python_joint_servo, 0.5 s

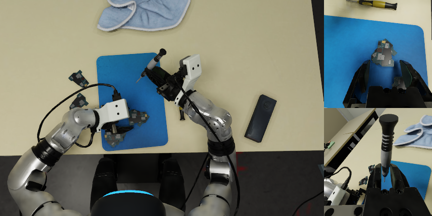R joints -48 -28 -2 -5 75 58 -7, 380 -40 167, 68 68 -28, 51 -71 -48, 14. L joints -49 51 -40 -9 -31 39 -45, 274 22 28, 12 -73 -67, -98 -19 4, 54. Camera 154 -1 855, 18 -9 -98, -2 -100 9
right.servo_j([-0.834, -0.497, -0.028, -0.091, 1.302, 1.009, -0.115])
right.gripper.move(0.014)
left.servo_j([-0.852, 0.883, -0.703, -0.156, -0.542, 0.687, -0.790])
left.gripper.move(0.054)

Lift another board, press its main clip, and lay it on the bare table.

right.gripper.move(0.000)
left.servo_j([-0.850, 0.865, -0.709, -0.137, -0.523, 0.647, -0.785])
left.gripper.move(0.055)
